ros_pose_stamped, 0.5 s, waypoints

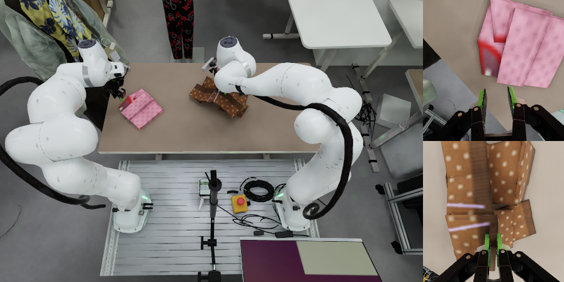R 504 -69 123, 9 -1 -100, 80 -60 7, 12. L 471 479 119, 1 0 -100, -46 -89 0, 39. Camera -258 16 1129, 43 -1 -90, -1 -100 1
right_pose: {position: {x: 0.5037, y: -0.0688, z: 0.1234}, orientation: {x: 0.893, y: 0.448, z: 0.037, w: 0.023}}
right_gripper: {position: 0.0118}
left_pose: {position: {x: 0.4710, y: 0.4787, z: 0.1189}, orientation: {x: 0.972, y: -0.235, z: 0.003, w: 0.001}}
left_gripper: {position: 0.0393}

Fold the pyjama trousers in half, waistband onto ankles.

right_pose: {position: {x: 0.5578, y: -0.0797, z: 0.2326}, orientation: {x: 0.855, y: 0.490, z: 0.140, w: 0.095}}
right_gripper: {position: 0.0000}
left_pose: {position: {x: 0.4711, y: 0.4786, z: 0.1187}, orientation: {x: 0.972, y: -0.235, z: 0.002, w: 0.001}}
left_gripper: {position: 0.0395}
